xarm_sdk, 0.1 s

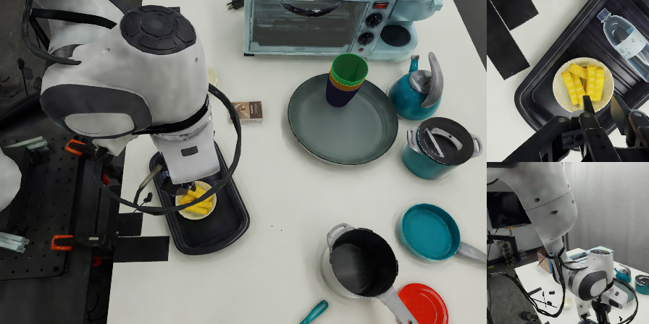R 397 -23 109, -2 -3 -100, 50 87 -4, 25. Camera 466 -281 692, 4 44 -90, 100 -7 1
arm.set_servo_cartesian([396.9, -22.6, 108.7, -177.9, -0.3, 150.2])
arm.set_gripper_position(238)

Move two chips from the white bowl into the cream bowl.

arm.set_servo_cartesian([397.0, -22.4, 87.4, -177.9, -0.2, 150.2])
arm.set_gripper_position(235)
